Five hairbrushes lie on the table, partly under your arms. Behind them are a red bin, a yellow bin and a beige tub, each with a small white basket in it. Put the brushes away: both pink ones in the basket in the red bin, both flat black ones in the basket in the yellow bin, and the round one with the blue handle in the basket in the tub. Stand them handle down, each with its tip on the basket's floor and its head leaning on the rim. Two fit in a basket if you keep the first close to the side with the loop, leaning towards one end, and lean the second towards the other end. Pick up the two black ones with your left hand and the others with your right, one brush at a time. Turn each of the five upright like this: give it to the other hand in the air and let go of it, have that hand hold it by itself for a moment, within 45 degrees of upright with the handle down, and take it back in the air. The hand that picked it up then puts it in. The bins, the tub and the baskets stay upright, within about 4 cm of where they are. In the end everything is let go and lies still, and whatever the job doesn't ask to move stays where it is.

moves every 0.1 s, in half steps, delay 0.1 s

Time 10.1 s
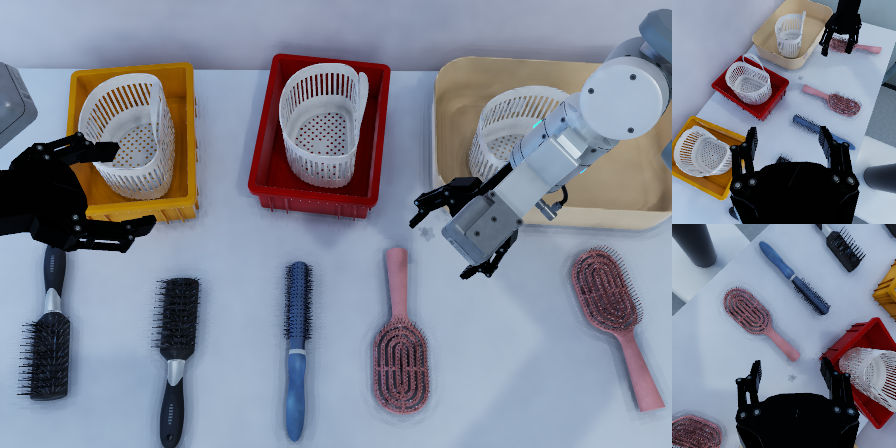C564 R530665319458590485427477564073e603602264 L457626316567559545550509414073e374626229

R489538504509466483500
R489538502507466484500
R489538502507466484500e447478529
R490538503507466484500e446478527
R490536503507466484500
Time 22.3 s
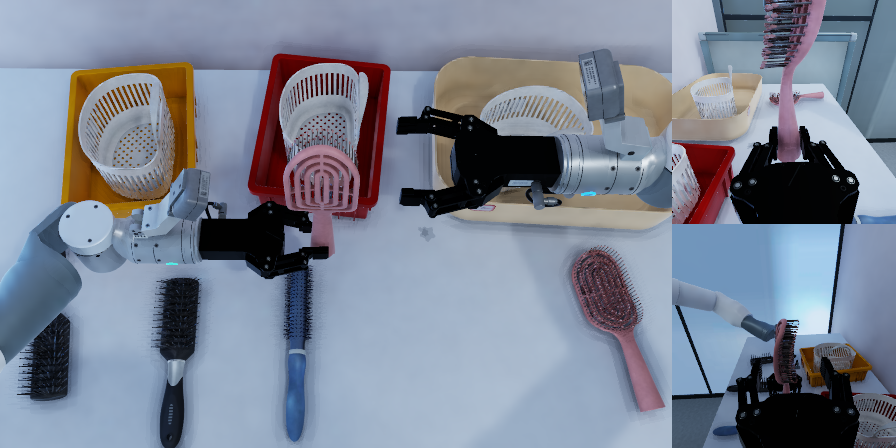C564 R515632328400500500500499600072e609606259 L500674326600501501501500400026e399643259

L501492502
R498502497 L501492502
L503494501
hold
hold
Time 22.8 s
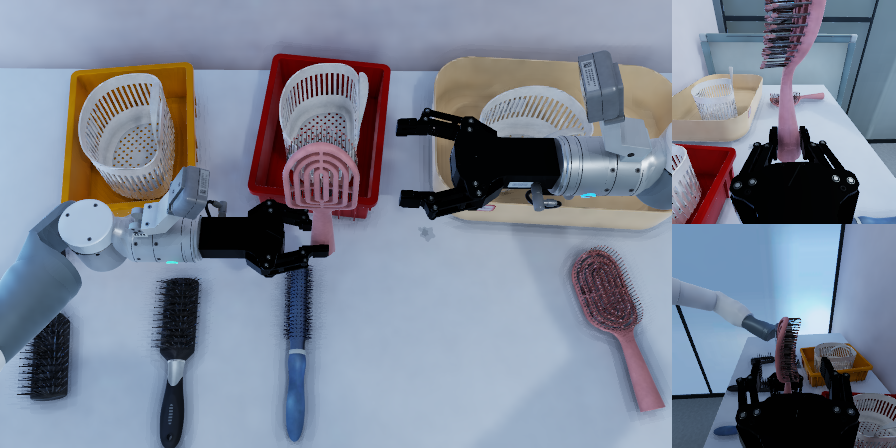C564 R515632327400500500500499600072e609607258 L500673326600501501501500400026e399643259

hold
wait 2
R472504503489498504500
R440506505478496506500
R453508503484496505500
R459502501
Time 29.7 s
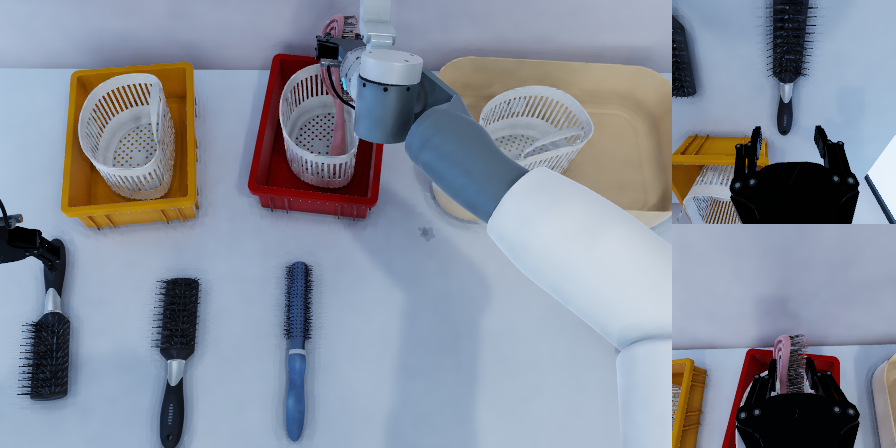C564 R503672399485560578599514508045e562617284 L407689320500600502401500483056e382597249

R500498500500500500517 L498568489
R500500500500500500505 L500574493
L499570491
R504482479 L502552492
R509462460 L501538495
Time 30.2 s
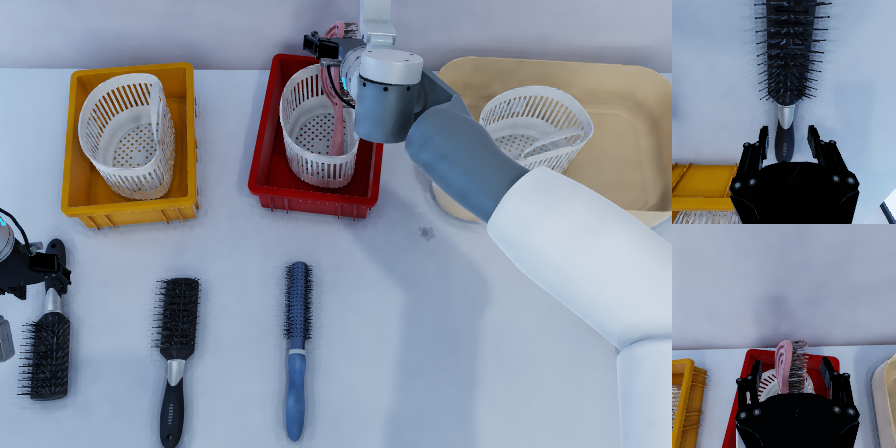C564 R504671397486561578599514508072e565616283 L406706319501600501401501483047e383604252

R507450449 L502534496
R504452444502498503500 L502532496
R499472463e541498490 L502520496
R502484460505496504500e546508487 L501508497
R502488441509494507500
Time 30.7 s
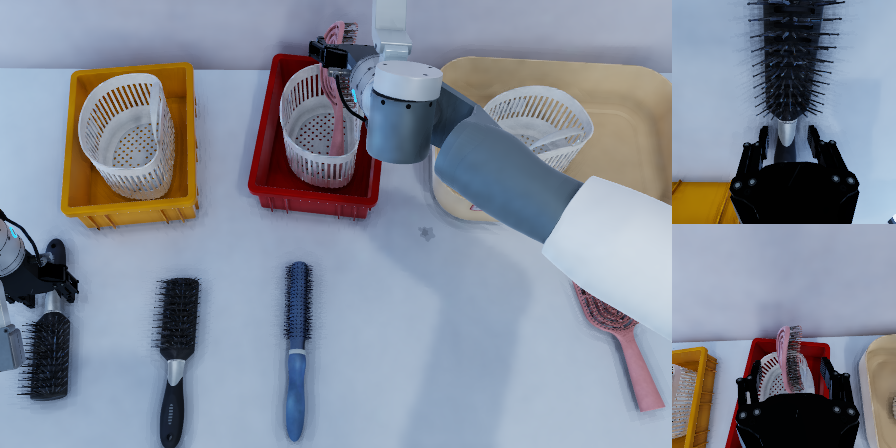C564 R505662387484559579598515509072e576613281 L406711319501600500401501483047e383606253

R503494431510492508500 L502502499500502500460
R500502430511492510500 L503504498500502500460
R501510432512492509500 L502504496500502500468
R501514432512492509500 L502502496500500500478
R502516433511492510500e546532468 L502502496499500498478
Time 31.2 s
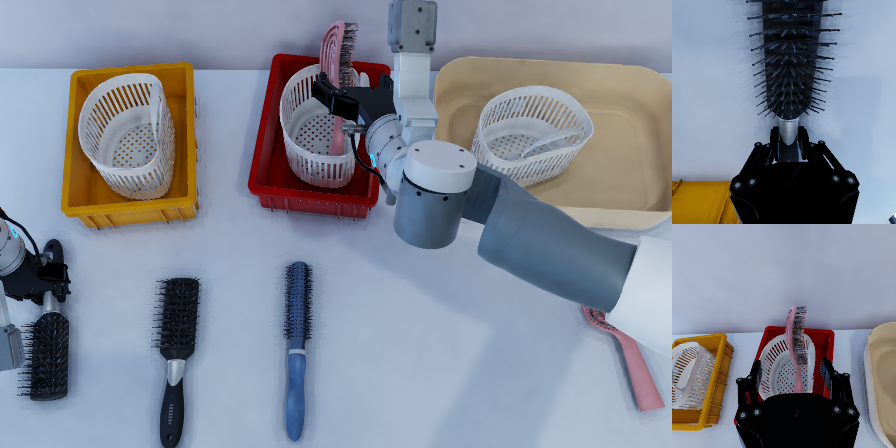C564 R506660371475547584596521517072e591616274 L406711319500600501401500484023e383606253

R501516434510492508500e543534467 L502502496497500499478
R499514444507494508500 L506474499497498499490
R500510453507494508500 L512444500498496497490
R502510460506496506500 L512424509501494495490
R501512455506496506500 L528434511497484488490
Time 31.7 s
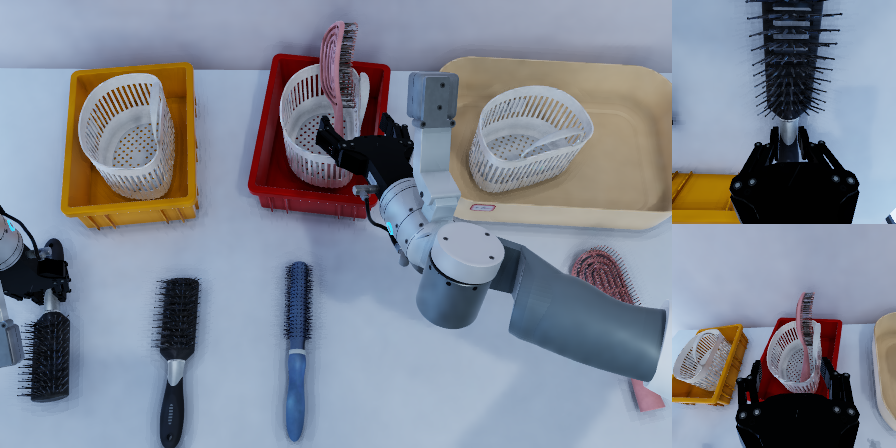C564 R506661358467537587593526525072e600621267 L408705318503600498402502482023e383604253

R500510449509494507500 L548446514493474481490
R500510465503496505500 L530468515497484490490
R500512465503496505500 L530474515497484490490
R500506458509494507500 L550472510491474482490
R500514449507494508500 L556466516492470479490
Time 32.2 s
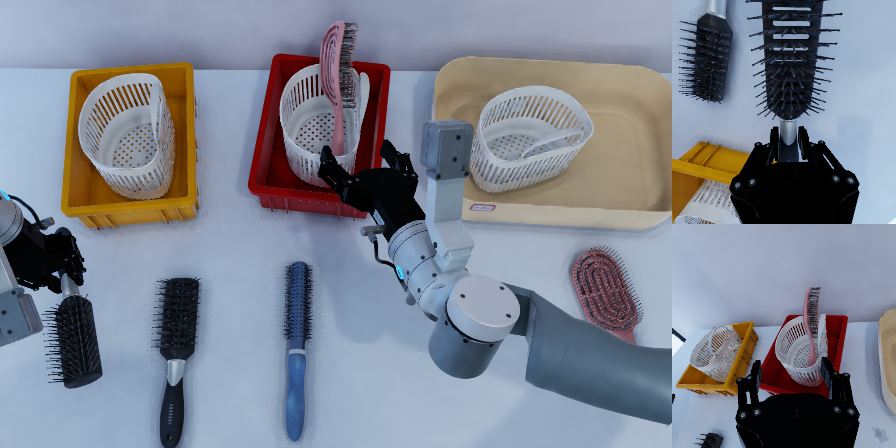C564 R506662348462528588591529530072e605624263 L419695319518598494408514463023e385600254

R501512451507494508500e520524472 L555466514492470479490
R502512452506494506500e519524473 L555468514490472480490
R504512456506496506500 L557468513490472480490
R500510458507496508500 L557468513492470479490
R500512458506496506500 L558466512492472479490
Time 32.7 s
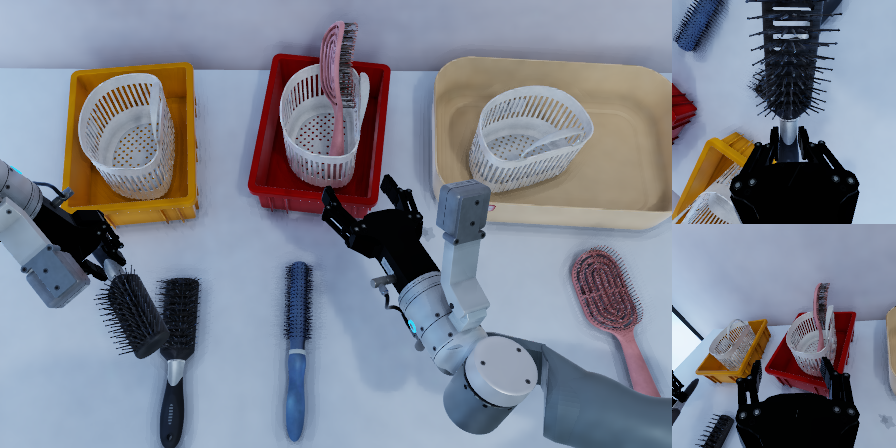C564 R507663337456518588587531537072e609628256 L435688322539592493427527437023e386599256

R502512460505496504500 L558464512491472477490
R501510462503496505500 L559466514491470477490
R500508465504496507500 L558468512491470477490
R501508467506496506500 L561468508491472477490
R502510468505496504500 L561468508491472477490
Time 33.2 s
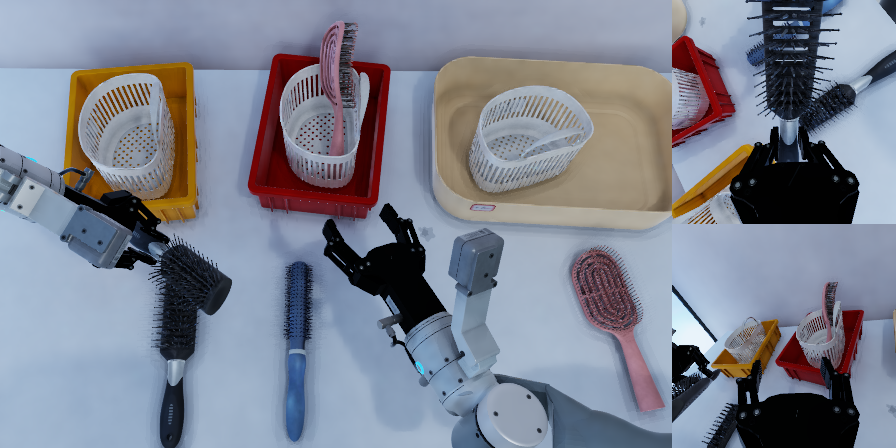C564 R507663327452510587584533543072e612631253 L450680325559581499453532418023e385599255

R500510469504496502500 L561468508490472476490
R500508472502498503500 L558468507488472477490
R501508474502498503500 L558468507489470478490
R501506474502498503500e506514483 L561468508491470477490
R503506477502498503500e506514483 L561468505491472477490
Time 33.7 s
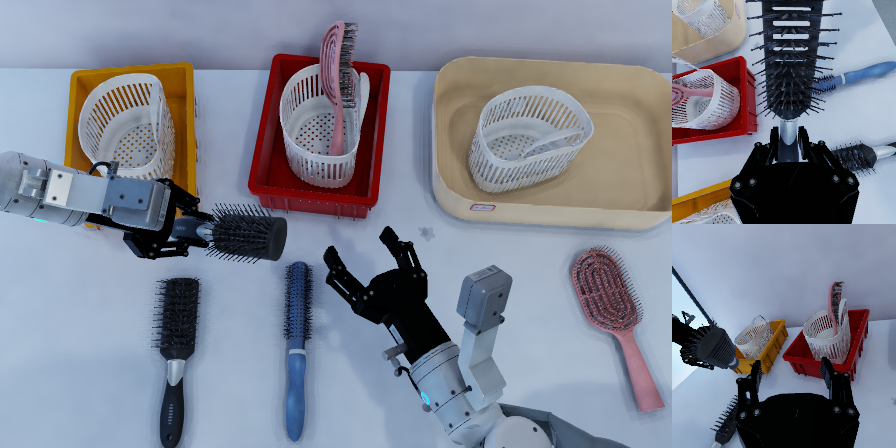C564 R507664321449505586582533547072e613633250 L466672327573567510485531406023e384601252

R502506480502498503500 L560468506491472477490
R500504481502498503500 L560466506490472476490e492522491
R500506484502498503500 L559468505488472477490e493524492
R501506486 L560470504488472477490
R501506490501498502500 L560470504490472476490
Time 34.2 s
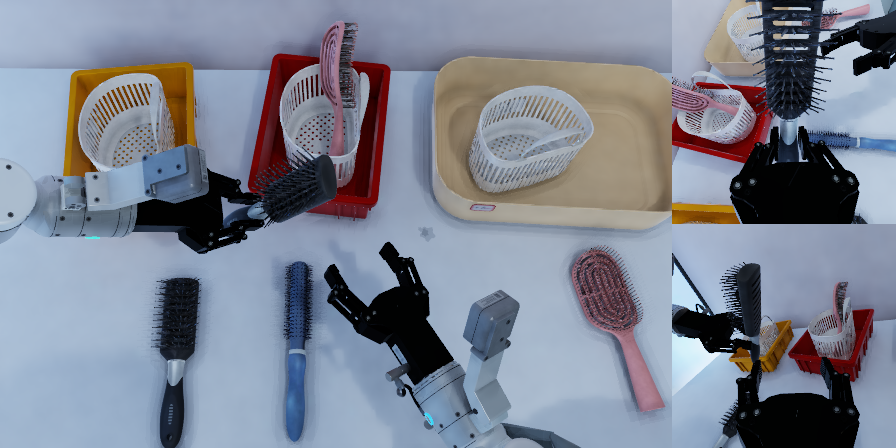C564 R507665316448501585580534549072e614635247 L482664330581553527518521404023e382604251

R500504493 L560470504491474477490
R502504496 L537484499493486488490
R502504499 L534484498494488490490
L536478506494482485490
L541480499495486487490
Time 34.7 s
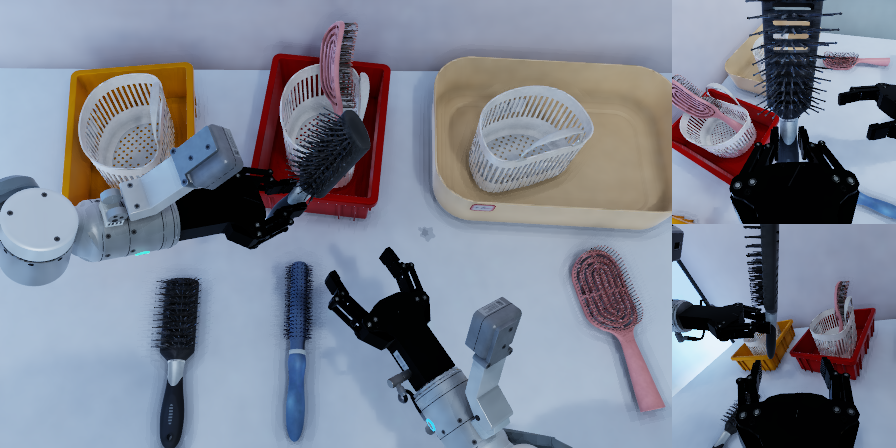C564 R507665315447500585579535550072e614635246 L493658332581542540540510409023e382606252

L527488498498492492490
L522488498498494492490
L523486503498492492490
L523486500499494494490
L521488499499494494490
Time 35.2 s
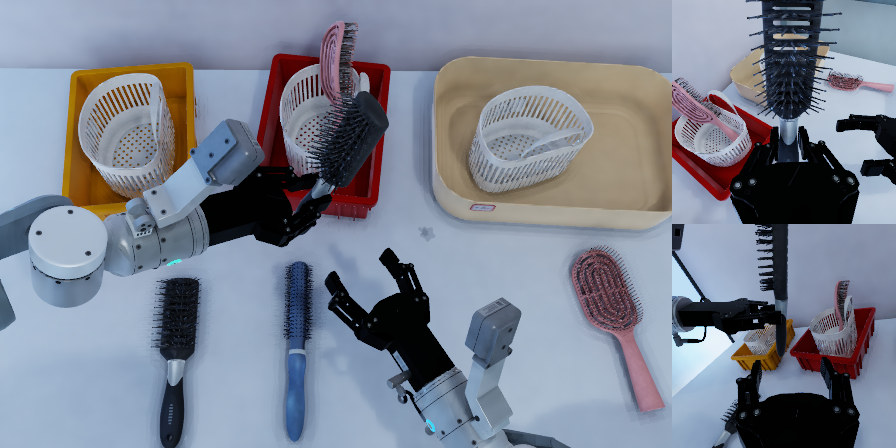C564 R507665315447500585579535550072e614635246 L499656333580538546549504413023e384607254

L517488501499494494490
L518490499499496494490
L517488501499496494490
L514490501499496494490
L509492499e501510502
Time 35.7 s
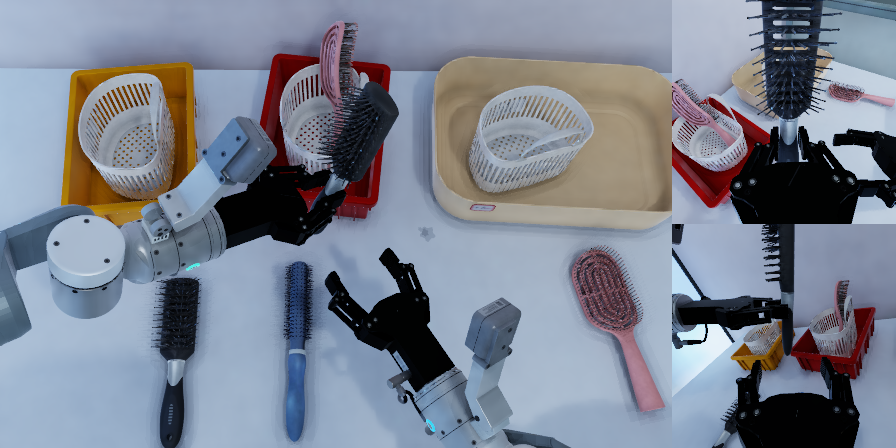C564 R507665315447500585579535550072e614635246 L502654333579535550554500416023e385608255

L503496498
hold
L499496503
L501496502
L501496502
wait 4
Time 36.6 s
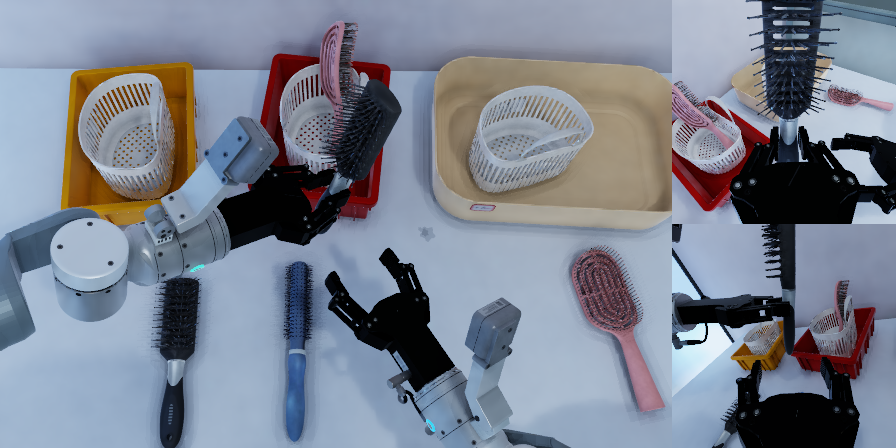C564 R507665315447500585579535550072e614636247 L503654333579534550554499416023e385609255

R488500526500502500479
R472500551499502498479
R469494553502500499487
R469490553502500499500
R468496559
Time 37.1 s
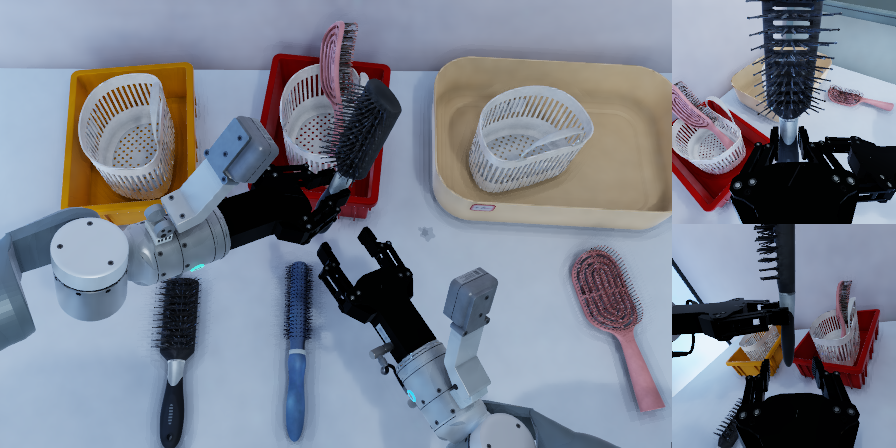C564 R503666323448502585580535548052e609637252 L503654333579534550554499416023e385609256

R472492547
R480494533
R489496516500500500460
R496496505500500500460e498508497
R501496502500500500462e503506493
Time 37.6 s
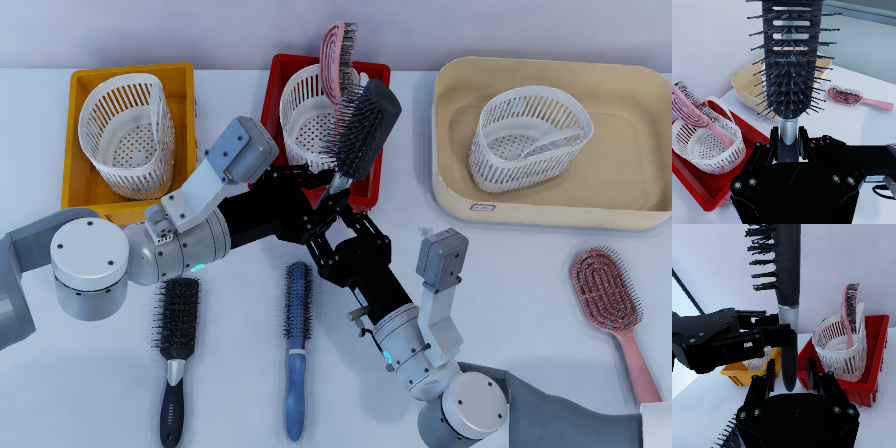C564 R497665332448501585580534549020e604638258 L503653333579534550554499416023e385609256

R503500501500500500480
R503500501500500500482
R503500501500500500482
R503500501500500500482
L478490487500500500540
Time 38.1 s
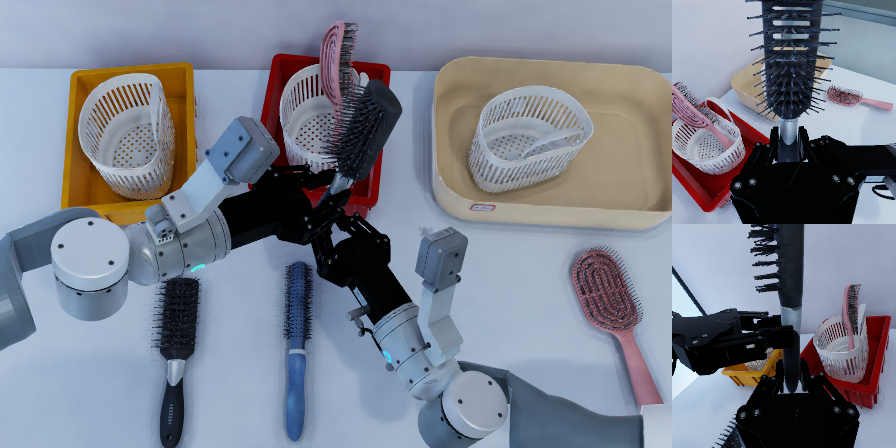C564 R497665332447501585580535549019e605639257 L503653333579534550554499416023e384609253

L457482474500500500540
R501502502502494499490 L443472471500508496540
R496502498505486497490 L442468469502514492522
R502502499505486497490 L445470482504512491509
R501504497508478498490 L457472491503518486500
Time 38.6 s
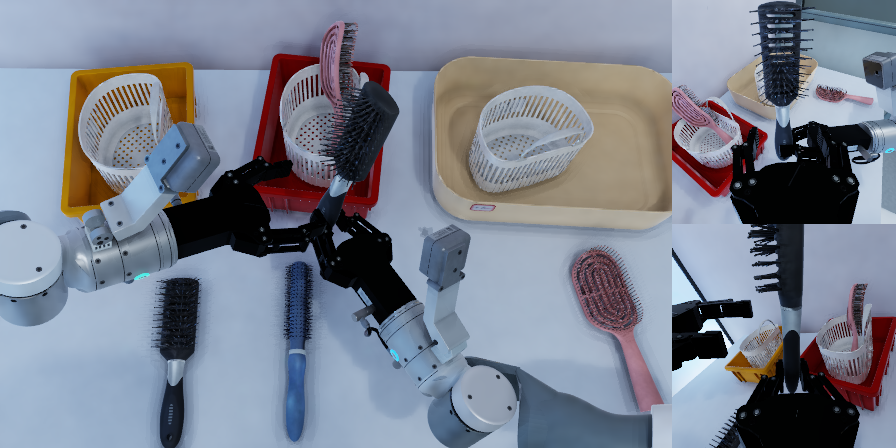C564 R497666331442501582577533554019e606638256 L493647326585530544546498411071e378609245

R497506495511468496490 L466472497506526483500
R503510498512466493490 L468474501506528483500
R503508498514466492490 L470476501505530481500
R504510500514466492490 L475474501505530481500
R502510499512470493490 L476480503504526484500
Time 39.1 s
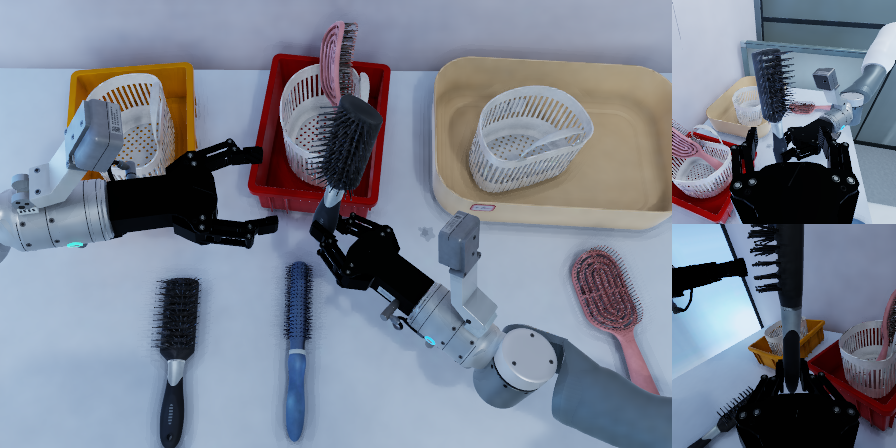C564 R496668329420496560558523578019e609634254 L485638323597513520521498402072e378610244

R502506503507482496490 L485488502501518490500
R499504498507478496490 L489492502499514491500
R497504495509472495490 L490488499503516489500e512518521
R499504503509480495490e492510507 L491494501502512492500e511518519
R497504499511476496490e486512511 L497500502500506496500
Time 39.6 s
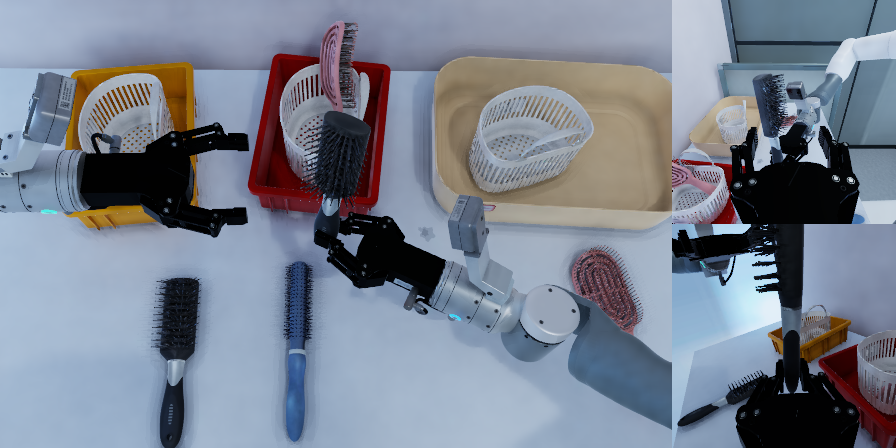C564 R496670328408496540539515591019e608633256 L481633323600503503503500400072e381612250

R497508495511468496490 L498500501500504496500
R500510500513466495490
R497506499513464495490
R497506499513466495490 L502502496
R498506501511470496490
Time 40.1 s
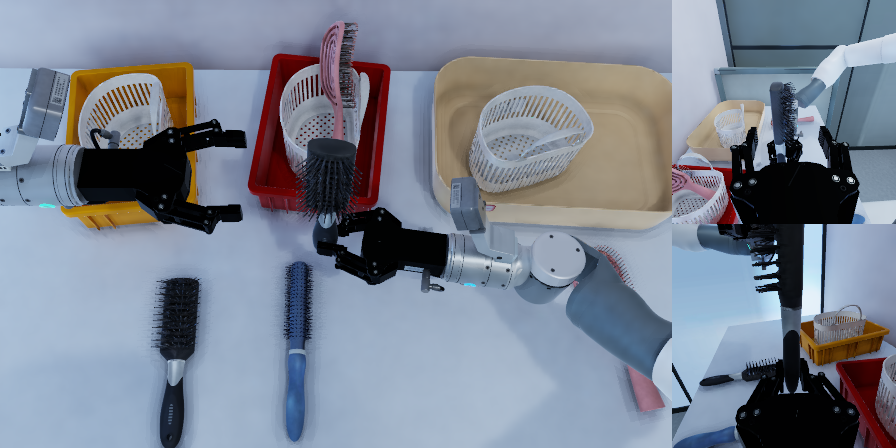C564 R496672325400498510510504599019e602635262 L480632323600500501501501400072e382613251

R498502504507484496490
R497498507
hold
hold
hold
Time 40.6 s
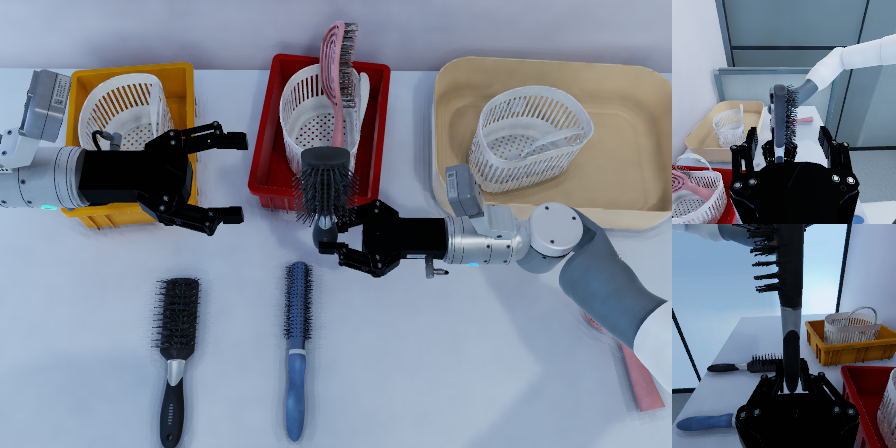C564 R496673326400500500500499600019e597636266 L481632323600500501501500400072e382613252

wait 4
L530502503
L559502505500502500500
L566502498501506502500
L557504498
L555502498500504500500
L547500497
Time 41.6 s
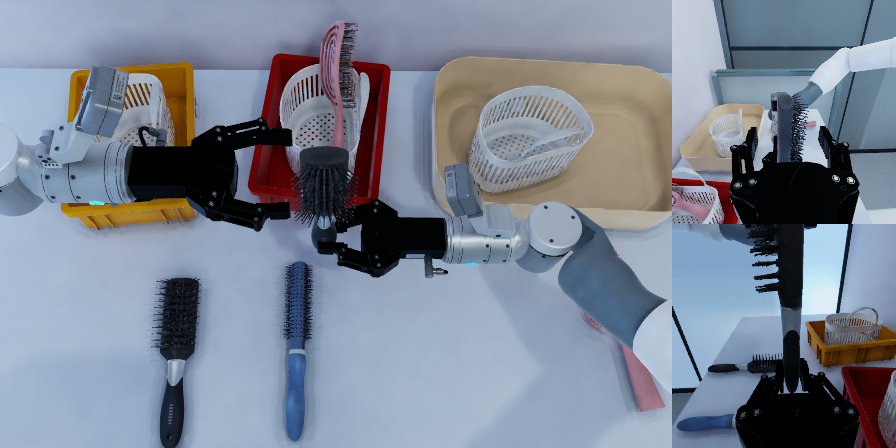C564 R496673326400500499499499600019e597636266 L493633324600500500500500400072e386614257

L540500497
L521500497500502500460
L509500495501502502460
L503500498501500502460
L501500502500500500460
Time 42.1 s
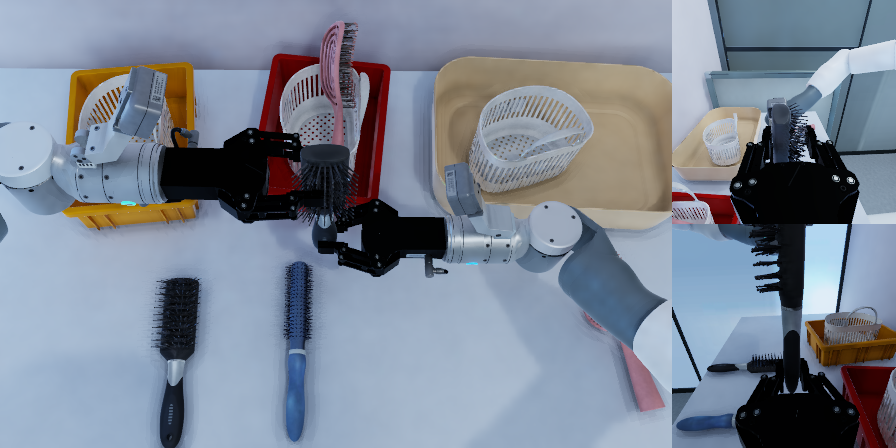C564 R496673326400500500500500600019e597636266 L499633324600500499499500400038e388614260

L499500503500500500463
L499500503500500500463
L501500502500500500463
R530500496502498499540 L495474508498496501490
R560500495503496498540 L490450511497494502490
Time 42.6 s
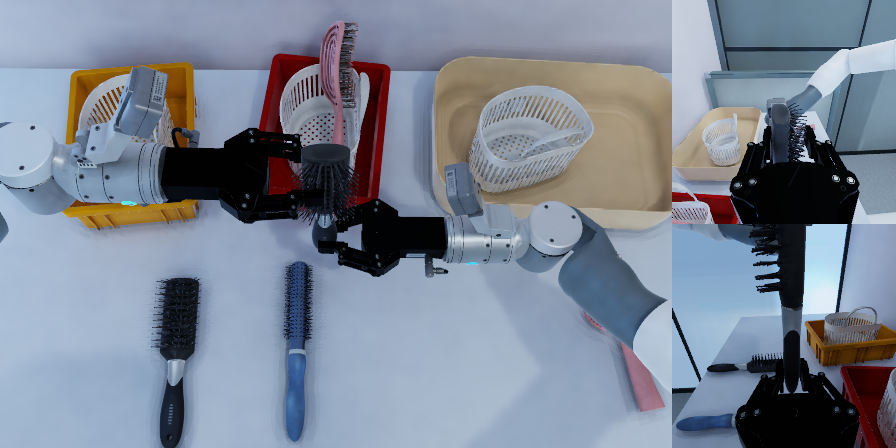C564 R497673325400500499499499600022e597636266 L499633324600500499499499400038e388614259

R575504502502498496540 L483434515501492502490e484488481
R547508497512492488527 L471456529498482504490e479494473
R522510489518486480513 L454480544493472504490
R508504493512490486505 L465492528495482503490
R499504494513488487500 L466496529495482503490
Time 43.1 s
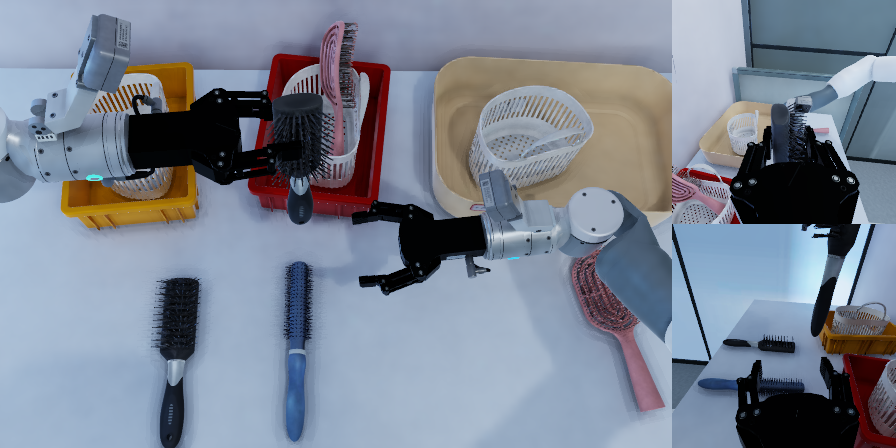C564 R507674322401510490489490599071e600632265 L492624332599504514514495401038e384611254

R491510485517482481500 L458504543490474506490
R491504493512488486500 L465502530493482504490
R492504491513488487500 L468502528495482503490
R490510483519482482500 L457508542491474505490
R491502489513488487500 L466504529493482504490
